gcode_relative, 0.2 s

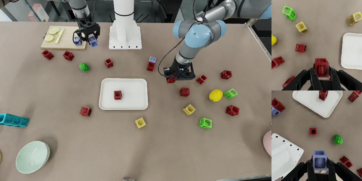R 198 -211 146, -1 0 -100, 50 -87 0, 46. L 464 272 115, 0 1 -100, 3 -100 -1, 45. Camera 804 10 700, -41 7 -91, 5 100 5

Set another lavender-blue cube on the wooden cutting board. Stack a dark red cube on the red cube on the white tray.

T1 G91 G1 X-0.8 Y-0.8 Z1.2 A0.0 B0.0 C0.0 S5.1
T2 G91 G1 X-0.5 Y-0.1 Z0.6 A0.0 B0.0 C0.0 S5.2
